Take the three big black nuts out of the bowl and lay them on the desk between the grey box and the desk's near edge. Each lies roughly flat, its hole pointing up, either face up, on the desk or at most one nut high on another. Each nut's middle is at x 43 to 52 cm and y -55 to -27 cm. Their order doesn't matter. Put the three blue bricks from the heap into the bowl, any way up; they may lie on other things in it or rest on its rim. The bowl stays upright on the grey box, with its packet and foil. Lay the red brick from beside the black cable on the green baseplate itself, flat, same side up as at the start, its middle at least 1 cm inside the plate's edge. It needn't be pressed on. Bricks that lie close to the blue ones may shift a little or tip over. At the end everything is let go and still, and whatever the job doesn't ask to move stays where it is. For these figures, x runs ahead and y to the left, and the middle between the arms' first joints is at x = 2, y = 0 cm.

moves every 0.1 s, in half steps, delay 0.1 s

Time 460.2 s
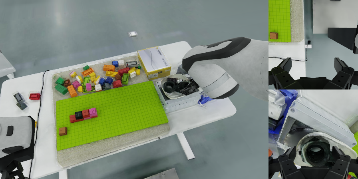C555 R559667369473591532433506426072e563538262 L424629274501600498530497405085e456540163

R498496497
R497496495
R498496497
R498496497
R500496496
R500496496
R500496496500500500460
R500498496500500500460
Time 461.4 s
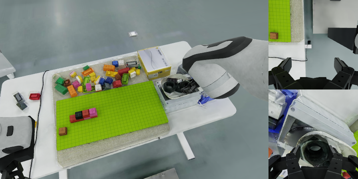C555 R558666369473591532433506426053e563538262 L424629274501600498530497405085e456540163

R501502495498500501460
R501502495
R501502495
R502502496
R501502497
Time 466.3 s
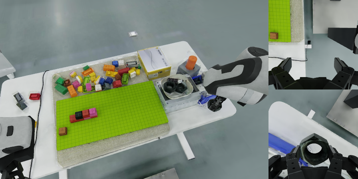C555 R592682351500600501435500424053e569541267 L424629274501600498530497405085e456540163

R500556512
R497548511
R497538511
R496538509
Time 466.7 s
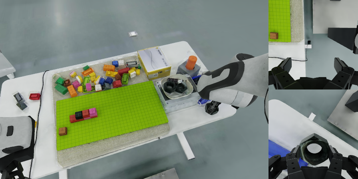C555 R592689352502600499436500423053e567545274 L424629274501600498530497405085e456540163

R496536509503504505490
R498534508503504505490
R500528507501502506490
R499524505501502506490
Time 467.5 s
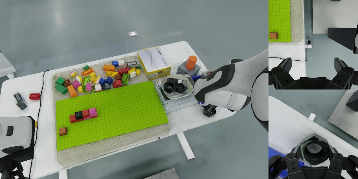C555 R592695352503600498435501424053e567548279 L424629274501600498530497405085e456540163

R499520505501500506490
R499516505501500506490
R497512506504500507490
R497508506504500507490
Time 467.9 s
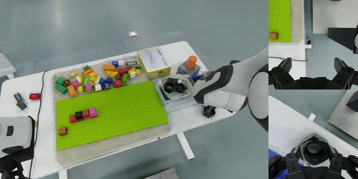C555 R592697352503600498435501424053e567549281 L424629274501600498530497405085e456540163

R499506505504500507490
R499506505502500508490
R498506504502500508490
R500506504
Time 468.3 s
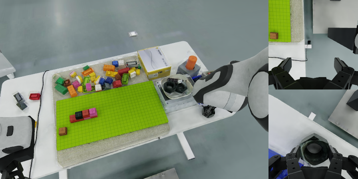C555 R591698352502600499435500424053e567549281 L424629274501600498530497405085e456540163

R501504502
R501504502
R498504501
R497504499
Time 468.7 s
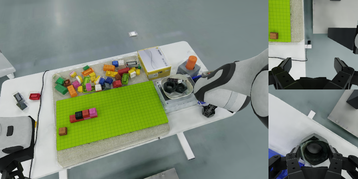C555 R592698353499600500435499424053e568549281 L424629274501600498530497405085e456540163

R497504499
R499504498
R499504498
R499504498
R499504498
R499504498499500498514
R499504498499500498513
R499504498499500498513
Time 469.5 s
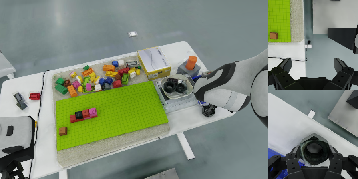C555 R592698353499600500435499424056e568549281 L424629274501600498530497405085e456540163

R499502498499500498509
hold
R500496500
R501494502
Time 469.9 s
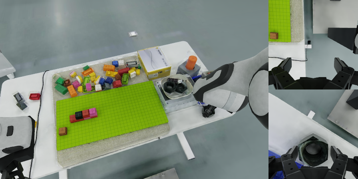C555 R591699353500600499435499424066e568550282 L424629274501600498530497405085e456540163

R502494499
R503494498
R503496498
R501496497
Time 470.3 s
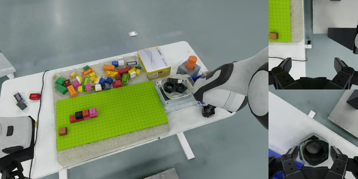C555 R592699353500600499435500424066e568550282 L424629274501600498530497405085e456540163

R499484498
R499470498
R497446499
R497426499
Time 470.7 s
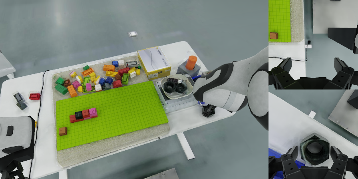C555 R592697354500600500434501425066e567548280 L424629274501600498530497405085e456540163

R495398496498494501500
R495380496499490503500
R494368494499488503500
R492364491499486503500
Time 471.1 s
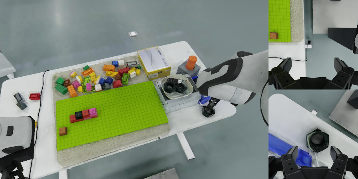C555 R591683356500600501437501423066e568543272 L424629274501600498530497405085e456540163

R482374492499484503500
R472386495500482500500
R456410500500482500500
R443428505499482498500
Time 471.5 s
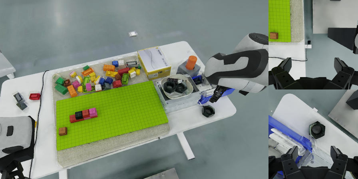C555 R589667358498600503442501419066e569538261 L424629274501600498530497405085e456540163

R430452510497482499500
R422468513497482499500
R418482515497482499500
R418488517499482498500
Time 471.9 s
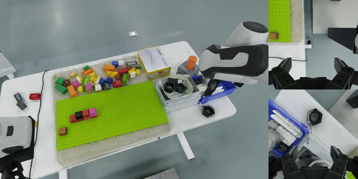C555 R576659361497600505450502414066e568536257 L424629274501600498530497405085e456540163

R418492517499484498500
R417494520499484498500
R419496524497484499500
R418498526497484499500
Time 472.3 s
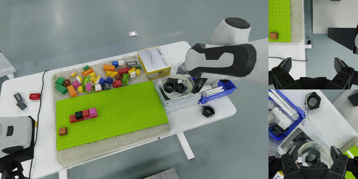C555 R564657364496600506456503410066e565537257 L424629274501600498530497405085e456540163

R419502528497486499500
R419502528497488499500
R424508528497490499500
R433512525496490500500
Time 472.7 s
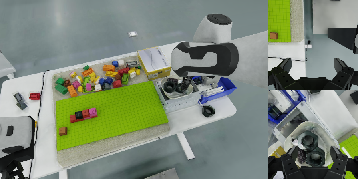C555 R551657368496600507463505407066e563538260 L424629274501600498530497405085e456540163

R453514518496494500500
R467522515496496500500
R475524512
R478526510496498500500
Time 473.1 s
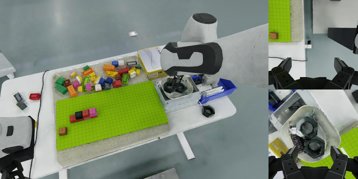C555 R543659370496600506466505406066e560539263 L424629274501600498530497405085e456540163

R482520508
R486520508
R489520509
R491522508
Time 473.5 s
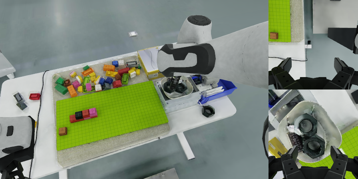C555 R542661371497600505467504406066e559540265 L424629274501600498530497405085e456540163

R491520508
R491522508
R491522508
R492518507
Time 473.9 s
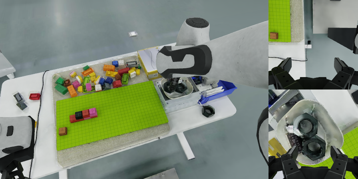C555 R542664371497600505467504406066e558541267 L424629274501600498530497405085e456540163

R491512505
R491508505
R491504505
R491504505
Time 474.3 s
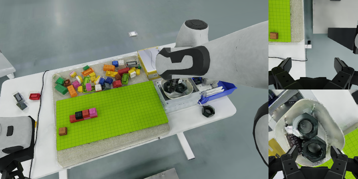C555 R542665371497600505467504406066e558541268 L424629274501600498530497405085e456540163

R491504505
R493504504
R498504504
R502504503
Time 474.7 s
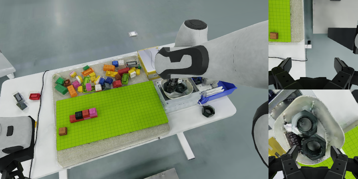C555 R540665371496600505467503406066e558542268 L424629274501600498530497405085e456540163

R504502502
R505500501
hold
hold
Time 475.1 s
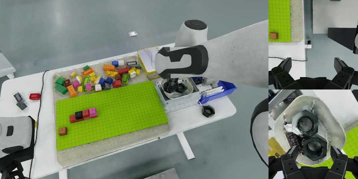C555 R541666372496600505466503406066e558542269 L424629274501600498530497405085e456540163

hold
hold
hold
hold
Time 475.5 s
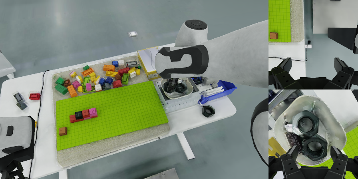C555 R541666372496600505467503406066e558542269 L424629274501600498530497405085e456540163

hold
R500502500499502503500
R500506500496502505500
R502510499494504506500
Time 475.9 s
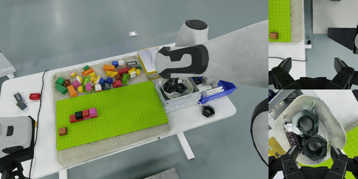C555 R540666372495600505466503406066e558542269 L424629274501600498530497405085e456540163

R502514499492506507500
R502516499491504505500
R500516500493504504500
R499514498494502501500
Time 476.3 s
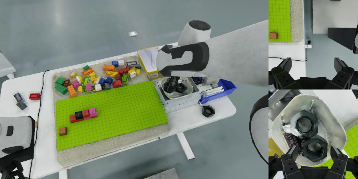C555 R541667372491600503464500407066e558543270 L424629274501600498530497405085e456540163

R497512499
R497512499
R497510499
R499510498
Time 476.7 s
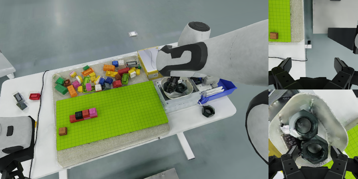C555 R540669372491600502464499407066e558543271 L424629274501600498530497405085e456540163

R499510498
R500508500
R500506500
R500504500
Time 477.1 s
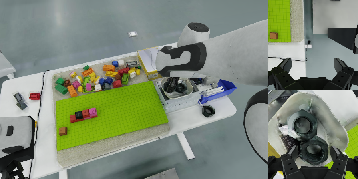C555 R540670371491600502464498407066e557544272 L424629274501600498530497405085e456540163

hold
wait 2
R500502500498500501460
R500502500498500501460
R500500500500500500460
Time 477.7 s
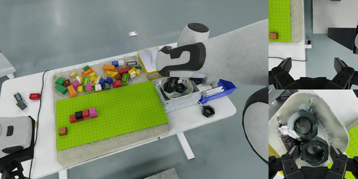C555 R540670372491600501463498407052e557544272 L424629274501600498530497405085e456540163

R500500500500500500460
R500500500500500500460
R500500500500500500460
hold
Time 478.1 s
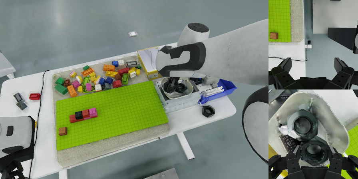C555 R540670372491600501463498407052e557544272 L424629274501600498530497405085e456540163

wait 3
R500488500
R500478500
R500460500
R500442500
R502430499
R503422498
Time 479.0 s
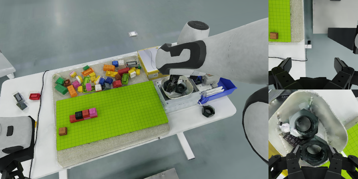C555 R540667372490600500464496407052e558543271 L424629274501600498530497405085e456540163

R506434494
R509450492
R511466491
R511476491
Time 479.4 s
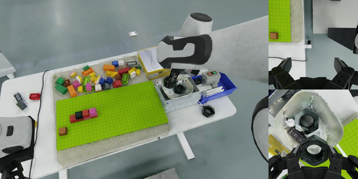C555 R539662373489599500464496407052e558542269 L424629274501600498530497405085e456540163

R511482491
R509486492
R507492492
R502498492
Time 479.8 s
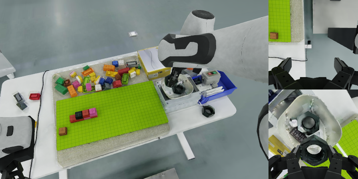C555 R540659372490600501464498407052e559541267 L424629274501600498530497405085e456540163

R500502496
hold
R497502502
R496502505
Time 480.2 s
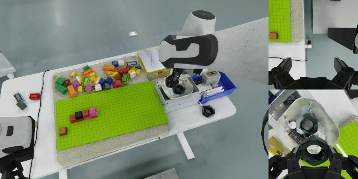C555 R541659371491600501463497407052e559541266 L424629274501600498530497405085e456540163

R496500505
R498500504
R500500504
R500500504
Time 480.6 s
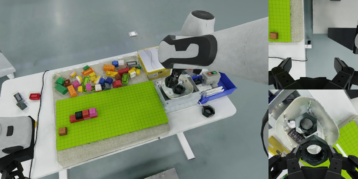C555 R540659371491600501463497407052e559541266 L424629274501600498530497405085e456540163

R501500506
R500500504
R500500504
R499502503
R499502503
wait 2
R505502485499502498490
R512502468
R519500441499508498490
R524498417499512498490
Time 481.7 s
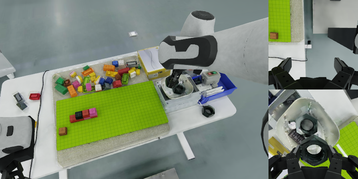C555 R541660370492600501463498407052e560540265 L424629274501600498530497405085e456540163

R529492398498516497490
R530488388500518496490
R531488385500518496490
R528492385501520497490
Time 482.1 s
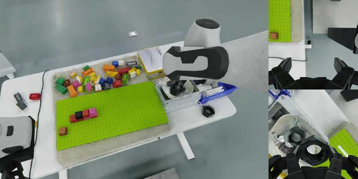C555 R546660357495600500454498411052e562537257 L424629274501600498530497405085e456540163

R528512392501520497490
R525530400501520497490
R521556424501520497490
R515574443500520496490
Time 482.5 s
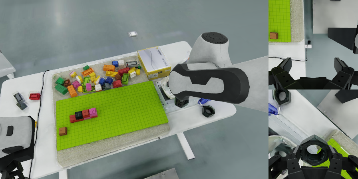C555 R549662345497600500447499415052e565534249 L424629274501600498530497405085e456540163

R512588465500518496490
R508596482498516497490
R506600494498514497490
R503602501496512498490
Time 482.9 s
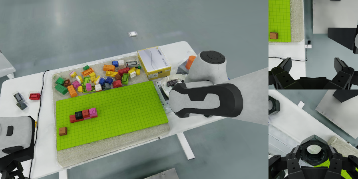C555 R551675339499600501439500421052e564535252 L424629274501600498530497405085e456540163

R499576503496508498490
R497570502497506499490
R493560504
R490546506
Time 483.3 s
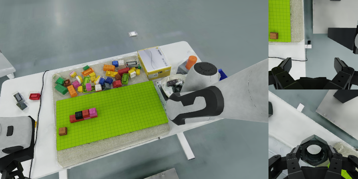C555 R552686339501600501437501422052e561538261 L424629274501600498530497405085e456540163

R490544506
R491542505498504504490
R491540505498504504490
R493532504498504504490
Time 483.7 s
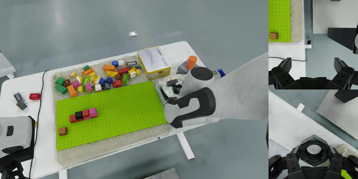C555 R551690339502600501437502422052e559540266 L424629274501600498530497405085e456540163

R493530504498504504490
R496528505499504505490
R496528505499504505490
R496526505
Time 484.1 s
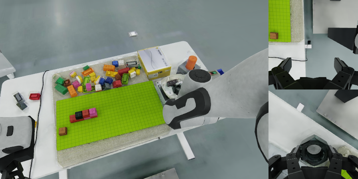C555 R551693339502600500437502423052e558542268 L424629274501600498530497405085e456540163

R498526504
R499526503
R500522504
R500518504
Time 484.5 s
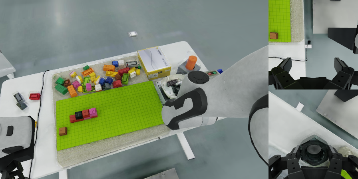C555 R551695339502600500437502423052e558543270 L424629274501600498530497405085e456540163

R500514504
R500512504
R501510502
R502510503
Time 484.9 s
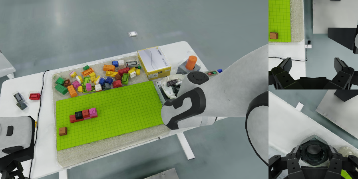C555 R550696339501600500436501423052e558543271 L424629274501600498530497405085e456540163

R503508501
R501506502
hold
hold
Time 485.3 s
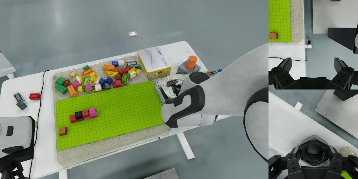C555 R551697340500600500436500423052e558544272 L424629274501600498530497405085e456540163

hold
hold
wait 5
R499496498500500500514
R501496497500500500514
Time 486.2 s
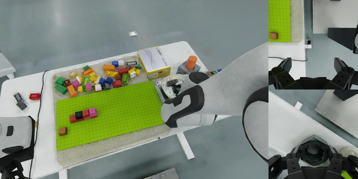C555 R551697340500600500436500423052e558544273 L424629274501600498530497405085e456540163

R499496498500500500514
R501496497500500500510
R500498496
R501502495
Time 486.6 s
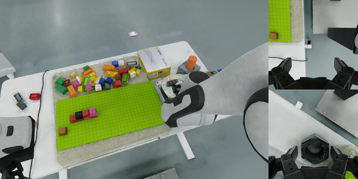C555 R551697341500600500436500423066e558544272 L424629274501600498530497405085e456540163

R502502492
R502502492
R502502492
R500502493
R501502495
R501488497
R500476500
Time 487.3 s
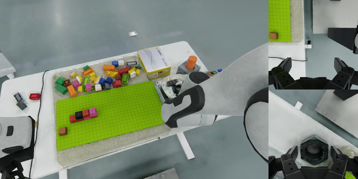C555 R551697340500600500436500423066e558543271 L424629274501600498530497405085e456540163

R499452503
R499432503
R499406505500508500500
R499390505502518499500
